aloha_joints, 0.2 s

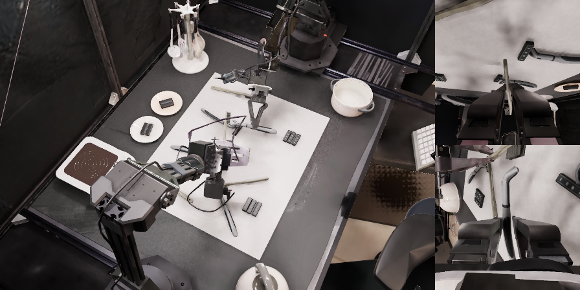R joints -8 1 52 -59 -21 125, -6 -60 79, -19 76 -62, 30 -56 -77, 10. L joints -3 6 41 75 13 86, 37 36 67, 22 -64 -73, 94 34 -1, 3. Camera -244 589 989, 27 -49 -83, -88 -48 0
[-0.044, 0.106, 0.724, 1.311, 0.219, 1.501, 0.05, -0.142, 0.010, 0.903, -1.036, -0.358, 2.181, 0.18]

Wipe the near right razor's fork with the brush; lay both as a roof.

[-0.063, 0.084, 0.749, 1.315, 0.217, 1.494, 0.00, -0.142, 0.010, 0.903, -1.036, -0.358, 2.181, 0.00]
